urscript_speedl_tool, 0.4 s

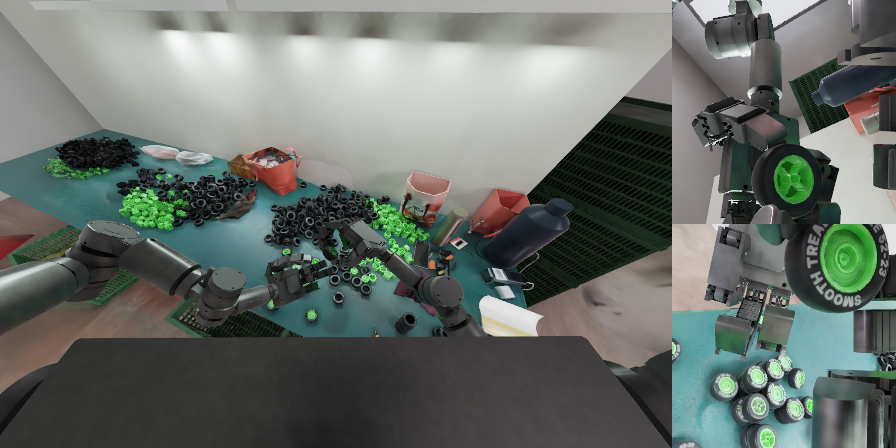R -13 488 317, -73 62 -27, 36 1 -93, 39, tips -59 -65 137, -70 -118 137, -41 -123 129, -6 -90 64. L -56 530 300, 73 -63 27, 63 77 12, 54, tips -57 79 131, -66 138 125, -45 167 129, -11 105 32. Base. Camera 829, 0 75 66, 100 0 0

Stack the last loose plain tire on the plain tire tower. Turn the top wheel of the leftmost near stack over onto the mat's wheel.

speedl(in_tool([0.001, 0.000, 0.000, 0.00, 0.01, 0.00]), a=5) # right
rq_move(183) # right
set_thumb([0.000, 0.000, 0.000]) # right
set_index([0.000, 0.000, 0.000]) # right
set_middle([0.000, 0.000, 0.000]) # right
set_ring([0.000, 0.000, 0.000]) # right
speedl(in_tool([-0.155, -0.068, -0.194, -0.40, 0.17, 0.37]), a=5) # left
rq_move(141) # left
set_thumb([0.000, 0.000, 0.000]) # left
set_index([0.000, 0.000, 0.000]) # left
set_middle([-0.001, 0.002, 0.000]) # left
set_ring([0.000, 0.000, 0.000]) # left
set_base([0.000, 0.000, -0.015])
